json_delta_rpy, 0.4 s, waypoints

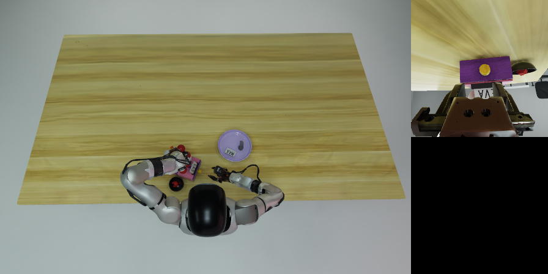R 213 -17 75, 33 78 -54, -90 43 7, 38. L 271 156 256, 46 22 -86, 45 -89 1, 13. Camera -25 -7 1230, 36 2 -93, 1 -100 -2

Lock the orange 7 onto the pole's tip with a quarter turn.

{"right": {"position": {"x": 0.2, "y": -0.1, "z": 0.2}, "rotation": {"roll": 0.1, "pitch": -0.1, "yaw": -0.1}, "grip": 0.49}, "left": {"position": {"x": 0.4, "y": -2.4, "z": -3.7}, "rotation": {"roll": 1.0, "pitch": 0.5, "yaw": -26.2}, "grip": 0.00}}
